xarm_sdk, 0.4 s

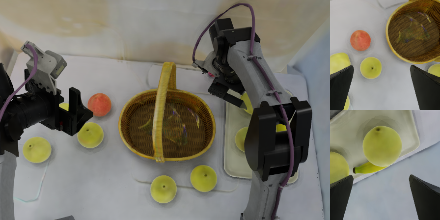R 386 -257 110, 5 -38 -92, 79 -55 27, 86. L 285 199 246, 64 -51 -58, -50 -85 19, 87. Camera 3 4 864, 40 -2 -92, -1 -100 2
right.set_servo_cartesian([386.0, -256.6, 109.5, 163.7, 16.1, 50.9])
right.set_gripper_position(843)
left.set_servo_cartesian([284.6, 198.7, 245.5, 162.2, -52.5, -16.4])
left.set_gripper_position(847)

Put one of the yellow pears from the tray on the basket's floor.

right.set_servo_cartesian([388.0, -272.0, 76.3, 163.5, 16.5, 50.9])
right.set_gripper_position(850)
left.set_servo_cartesian([284.6, 198.8, 245.4, 162.1, -52.5, -16.4])
left.set_gripper_position(850)
